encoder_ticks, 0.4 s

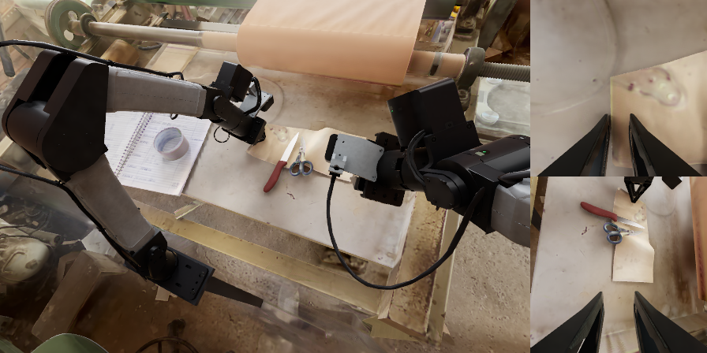R joints 42 93 64 -23 -12 -54, 295 -12 134, 31 54 -78, 91 5 40, 35. L joints -6 106 57 -17 2 4, 395 273 15, 40 -7 -91, -18 -98 0, 25. Camera 30 -38 571, 38 36 -85, 41 -89 -20
2521,3112,2782,1782,1916,1429,35,1981,3251,2697,1853,2070,2097,25

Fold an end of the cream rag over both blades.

2521,3112,2782,1782,1916,1429,36,1981,3252,2700,1845,2071,2104,14
